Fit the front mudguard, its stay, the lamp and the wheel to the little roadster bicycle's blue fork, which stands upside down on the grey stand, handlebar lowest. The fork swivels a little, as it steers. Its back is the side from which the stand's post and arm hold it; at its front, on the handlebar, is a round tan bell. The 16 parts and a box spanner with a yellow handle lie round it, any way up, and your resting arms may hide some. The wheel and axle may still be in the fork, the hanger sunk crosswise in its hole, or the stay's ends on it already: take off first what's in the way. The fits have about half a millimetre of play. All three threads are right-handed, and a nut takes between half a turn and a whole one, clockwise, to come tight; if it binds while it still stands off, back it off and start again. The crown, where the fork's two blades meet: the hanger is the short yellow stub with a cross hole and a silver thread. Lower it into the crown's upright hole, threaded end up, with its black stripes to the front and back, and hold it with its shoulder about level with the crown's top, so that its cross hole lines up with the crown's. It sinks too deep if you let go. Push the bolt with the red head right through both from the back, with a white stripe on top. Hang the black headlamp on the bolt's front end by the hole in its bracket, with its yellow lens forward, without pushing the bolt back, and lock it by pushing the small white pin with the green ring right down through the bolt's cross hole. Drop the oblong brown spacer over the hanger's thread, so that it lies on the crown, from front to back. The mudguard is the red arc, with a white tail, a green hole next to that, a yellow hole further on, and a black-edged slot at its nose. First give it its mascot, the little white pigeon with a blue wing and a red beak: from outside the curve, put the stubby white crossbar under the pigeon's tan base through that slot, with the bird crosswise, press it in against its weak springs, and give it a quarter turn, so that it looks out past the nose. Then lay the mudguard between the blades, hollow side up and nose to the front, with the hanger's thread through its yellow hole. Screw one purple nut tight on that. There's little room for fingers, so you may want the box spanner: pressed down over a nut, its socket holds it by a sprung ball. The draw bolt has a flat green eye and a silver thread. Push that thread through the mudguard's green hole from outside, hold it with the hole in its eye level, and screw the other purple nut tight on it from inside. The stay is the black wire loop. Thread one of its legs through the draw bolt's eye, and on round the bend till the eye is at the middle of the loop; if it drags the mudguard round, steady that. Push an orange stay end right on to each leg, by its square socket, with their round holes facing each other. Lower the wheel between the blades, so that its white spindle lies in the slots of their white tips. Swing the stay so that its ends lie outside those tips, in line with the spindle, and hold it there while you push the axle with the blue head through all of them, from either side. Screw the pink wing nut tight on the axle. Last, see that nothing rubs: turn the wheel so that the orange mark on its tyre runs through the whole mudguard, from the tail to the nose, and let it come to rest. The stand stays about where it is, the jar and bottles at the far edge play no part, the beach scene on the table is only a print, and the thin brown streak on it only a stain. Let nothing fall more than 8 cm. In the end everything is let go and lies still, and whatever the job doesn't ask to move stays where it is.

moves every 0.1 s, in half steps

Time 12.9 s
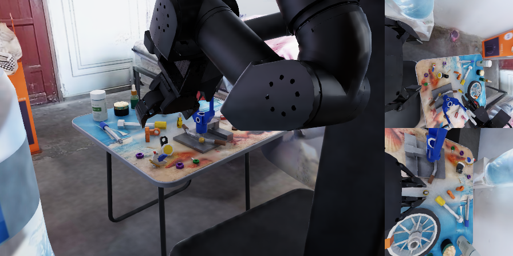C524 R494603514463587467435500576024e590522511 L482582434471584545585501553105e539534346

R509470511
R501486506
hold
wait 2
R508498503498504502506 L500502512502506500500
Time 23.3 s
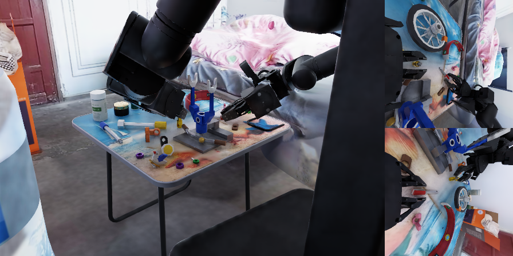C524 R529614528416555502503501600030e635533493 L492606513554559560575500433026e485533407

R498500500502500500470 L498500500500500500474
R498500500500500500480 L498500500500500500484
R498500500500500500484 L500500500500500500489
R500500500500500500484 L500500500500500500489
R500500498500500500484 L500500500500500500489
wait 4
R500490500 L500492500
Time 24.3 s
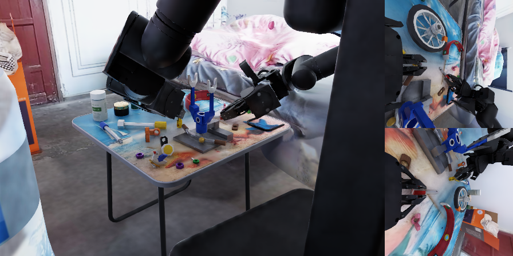C524 R528614528416555502502500600016e635533493 L492606513554559560575500433012e485533406

R500478500 L500484500
R499464492492492499490 L498468498
R498458484484486496490 L497458494
R494468487486486496490 L491462491
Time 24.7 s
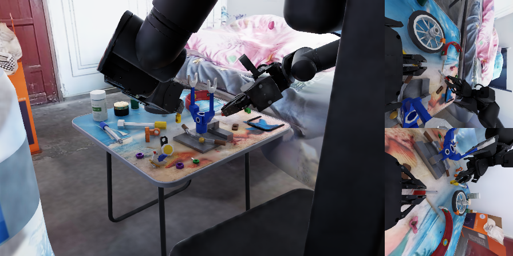C524 R529609525418557493497508600016e638530495 L491600512554559560575500433012e483533403

R491478493490488499490 L490472487
R493490491490490497490 L486480482
R495494491490490497490 L486480482
R495492493492490497490 L488480486
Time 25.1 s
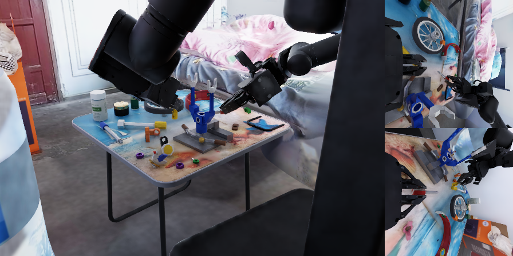C524 R528607523420557483490515598016e637529498 L488597509554559560575500433012e480532398

R497494494492490497490 L494480483
R495494491490490497490 L499480480
R495494491490490497490 L499480476
R493492491490490497490 L499478478500502498490
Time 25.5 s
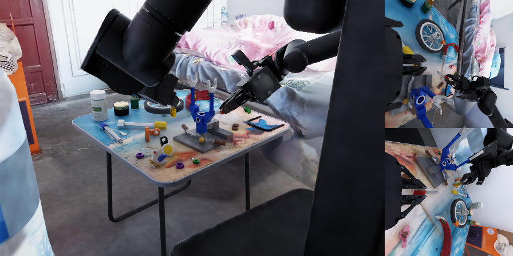C524 R527606521423558474483522596016e635529500 L487593505554559560574500433012e478532393

R493494491490492499490 L498480482
R493494491490492499490 L506482483
R495494491490490497490 L513484480
R493492491490490497490 L515484478502502500490
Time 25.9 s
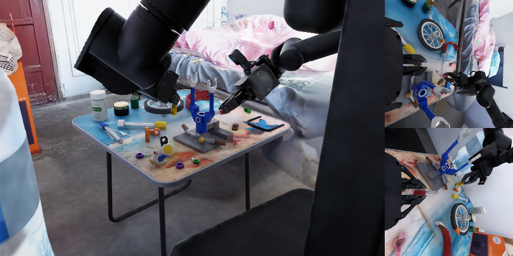C524 R527605518427557463477530593016e631528502 L488590501555559559574499432012e477531387

R493492491490490497490 L515482478
R493494489490490497490 L515484480
R493494491490490497490 L515484480
R493492491490490499490 L515484480500502498490
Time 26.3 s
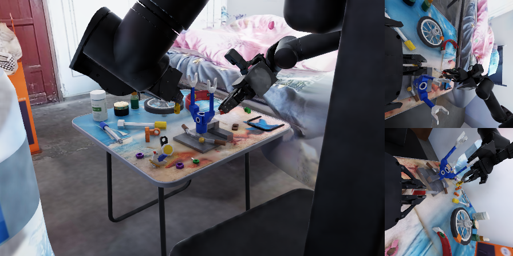C524 R526604516431556455472537589016e628528504 L491587497555559559573500432012e476530383

R493492491490490499490 L515482478
R493494491490490497490 L515482478
R493494491490492497490 L515484480
R493494491490492497490 L515484480
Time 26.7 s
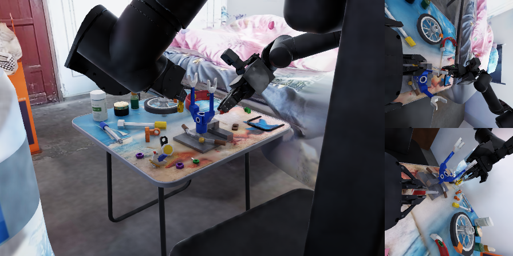C524 R526603513435554446467543584016e625528505 L494584493556559559573499431012e476529378

R495494489490490497490 L515484480500502500490
R493492491490490497490 L515484478
R493494491490490497490 L515482478502502498490
R493494491490490497490 L515484480
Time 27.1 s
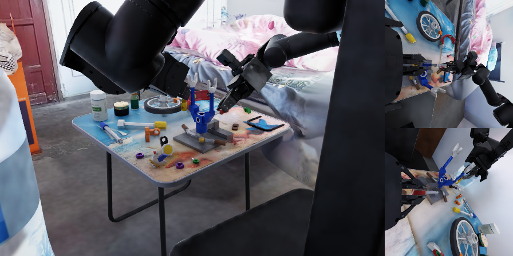C524 R525602510441551437462551577016e619528507 L497581488557558558572499430012e475528373

R495494491490490497490 L515486482
R495494491490490497490 L519484480
R493494491490490497490 L519484478500502500490
R493494489490490497490 L519484480
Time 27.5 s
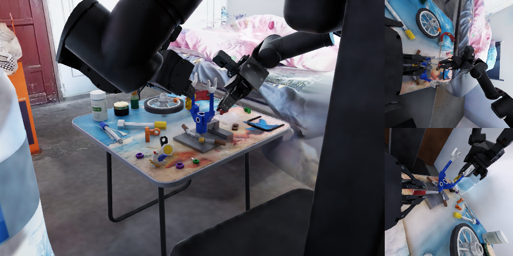C524 R525601508447548430458557571016e615528508 L500579485557558558571499430012e475527369

R493494491492492497490 L515486482
R495496493492492497490 L517496492
R495494493492492499490 L518504502500502498490
R495494493494492499490 L519508507
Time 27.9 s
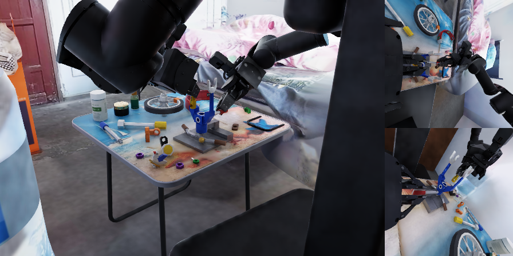C524 R524600506452544424455563564016e610528508 L503578483558558557570499429012e475527367

R495496493494492499490 L513508506
R495496495494494497490 L511506506
R497496496494496497490 L509506505
R497496496496496499490 L509506505
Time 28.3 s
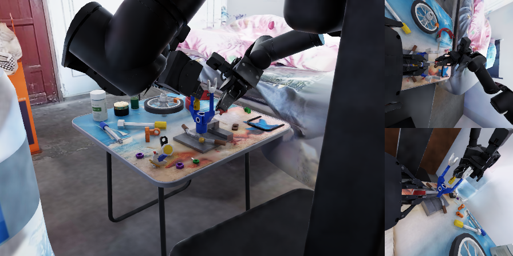C524 R524599504456541420454566559016e606528509 L506579484559558557570499429012e476528368

R497498496496496499490 L507506505
R496496497496496499490 L508506503
R496496497498496500490 L505506505
R496496497498496500490 L505506505
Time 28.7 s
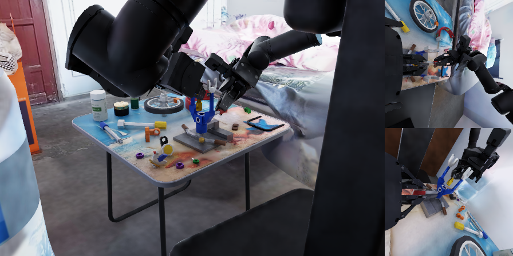C524 R524599504458540418453568557016e604528508 L507580485559558557570499429012e477529369

R496496497 L503506504
R498498498498496500490 L503504504
R498498498 L503504504
R496498497496496499490 L503504506
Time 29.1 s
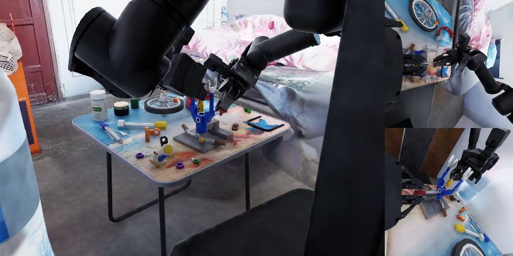C524 R524599503460538417452569554016e602527508 L508581486559558557570499429012e477529370

R496496497 L503506504
R496496499498498500490 L503504504
R498496498498498500490 L503504504
R498498498496496499490 L503504506
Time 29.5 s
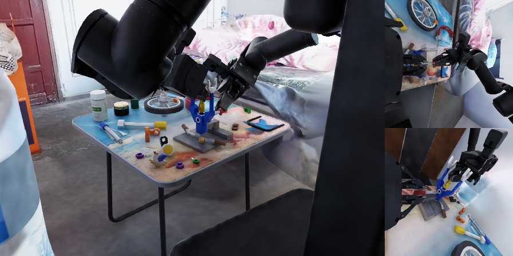C524 R524598502462537415451570552016e600527508 L509582487559558557570499429012e478530371

R498498498 L503506506
R496498499 L501504504
hold
hold
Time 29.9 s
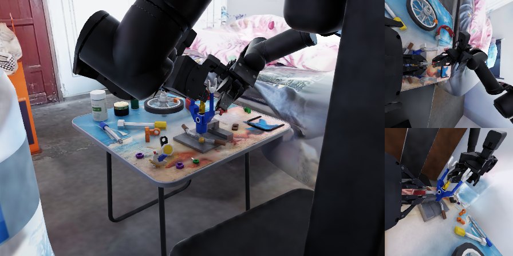C524 R524598502463536414451571551016e599527508 L510583487558558557570499429012e478530372

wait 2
L498502500
L498504502
L500506502
L502504500
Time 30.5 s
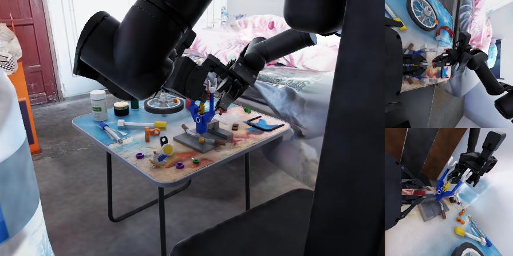C524 R524598502463536414451571551016e599527508 L509583488558558557570499429012e478531372

L500504498
L500504498
L500504500
L500504500
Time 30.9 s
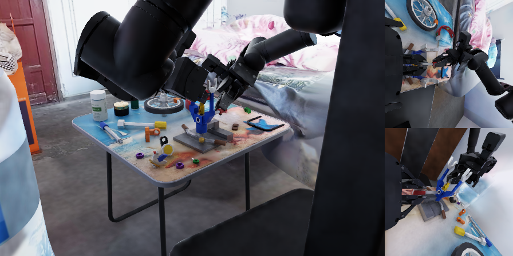C524 R524598502463536414451571551016e599527508 L509584488558558557570499429012e478531372

L502502500
L502502500
L504502499
L503502496
L503502496
L501502494
L499502496
L496502497
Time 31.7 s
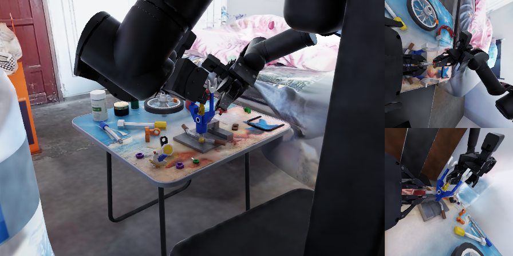C524 R523598502463536414451571551016e599527508 L509584487558558557570499429012e479531372

L498502500
L498502502
L500502502
L502502502
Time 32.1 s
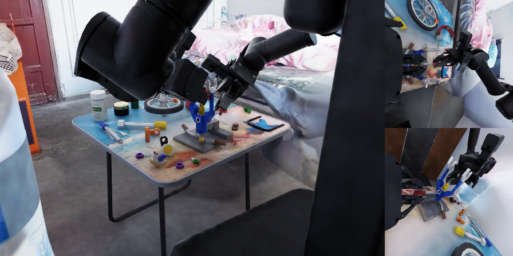C524 R523598502463536414451571551016e599527508 L509585488559558557570499429012e479531372

L500502500
L500502500
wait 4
L500506500
L500508500
L500510498
L500510498
